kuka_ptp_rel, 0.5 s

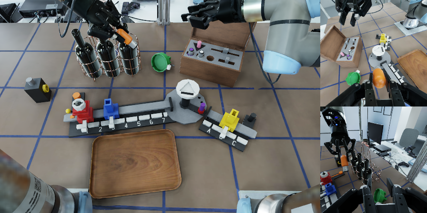R joints 85 -88 121 -171 -38 -43, 562 -72 351, 50 75 -43, 85 -51 10, 38. L joints -82 -98 -95 -94 48 124, 522 132 304, -11 -69 -72, -96 27 -12, 29. Camera 4 6 702, 54 1 -84, 1 -100 -1

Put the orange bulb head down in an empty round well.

R: PTP_REL {A1 3.08, A2 4.97, A3 -1.78, A4 -6.98, A5 -0.70, A6 2.86}
R: GRIP(37.9)
L: PTP_REL {A1 -1.53, A2 -5.45, A3 7.19, A4 -8.65, A5 -4.90, A6 8.45}
L: GRIP(0.0)
